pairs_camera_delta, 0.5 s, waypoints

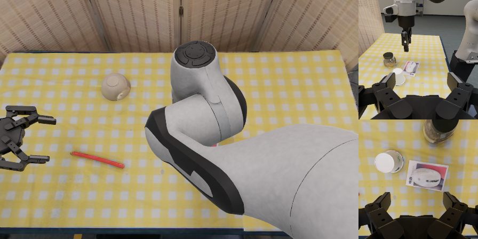R 30 23 713, 1 41 91, 100 1 -1, 85. L -299 46 572, 92 13 37, 5 90 -43, 84. Camera 851, 0 -40 -92

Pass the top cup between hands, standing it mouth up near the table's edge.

R: position x=-64 y=-24 z=+50 rotation rx=+0.2 ry=-10.3 rz=-23.3 | L: position x=+4 y=+1 z=-9 rotation rx=+1.9 ry=+3.7 rz=+0.7 grip=+1
